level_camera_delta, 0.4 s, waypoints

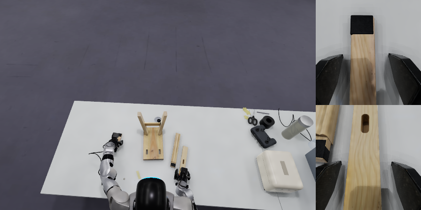R 187 1189 323, 17 65 74, 97 0 -23, 59. L -245 1195 528, 13 77 63, 98 -1 -19, 55. Camera 1207, 2 82 57, 100 -3 0

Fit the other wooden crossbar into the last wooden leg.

R498506500500500500441 L496507498499500501445
